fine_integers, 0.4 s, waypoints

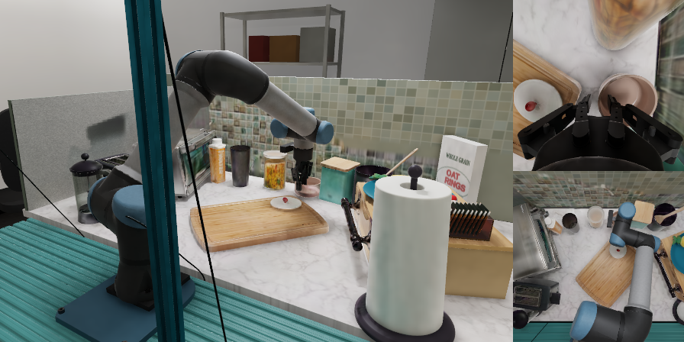R 733 -90 54, 0 1 -100, 99 -13 0, 34. Camera -510 -578 527, 83 46 -30, 49 -87 0
73342,-8974,5386,-23571,-20710,-60,3387

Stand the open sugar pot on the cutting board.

73268,-8915,4973,-23530,-20707,43,8
